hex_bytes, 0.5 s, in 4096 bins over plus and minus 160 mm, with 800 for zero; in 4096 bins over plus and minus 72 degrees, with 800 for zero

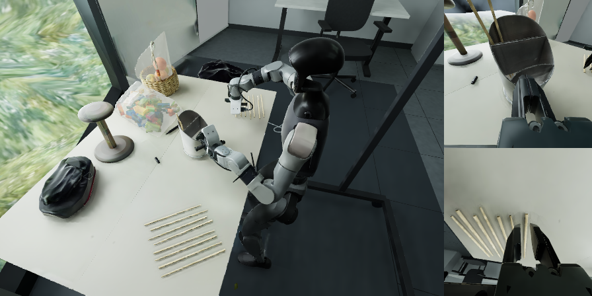R 76 735 954, 7 98 16, -99 6 8, 14. L -83 640 670, -55 22 80, 83 -1 56, 0. Camera 757, 0 72 69, 100 0 0

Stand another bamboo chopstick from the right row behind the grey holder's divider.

80F7F98518057FD7FCFFF800800800800800800FFF
